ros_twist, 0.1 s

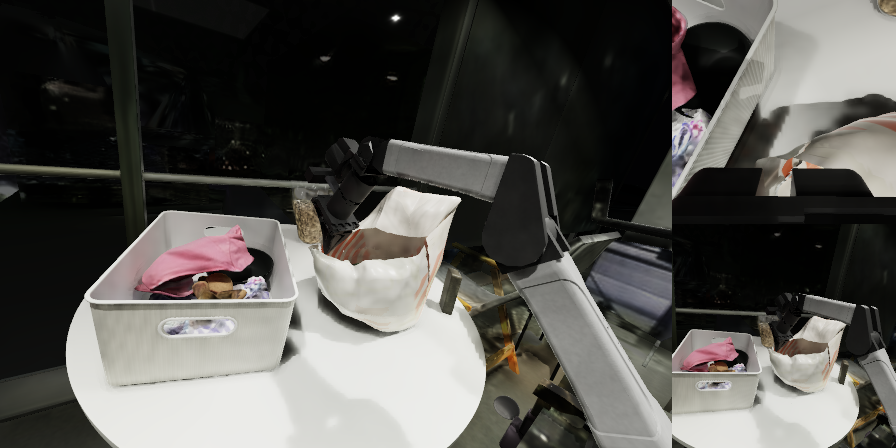R 540 68 172, 53 7 -85, 13 -99 0, 0. Camera 88 404 415, 76 -58 -30, -55 -81 18

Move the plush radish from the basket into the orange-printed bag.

twist: {linear: {x: -0.005, y: 0.015, z: 0.004}, angular: {x: -0.01, y: 0.01, z: 0.03}}
gripper: {position: 0.000}
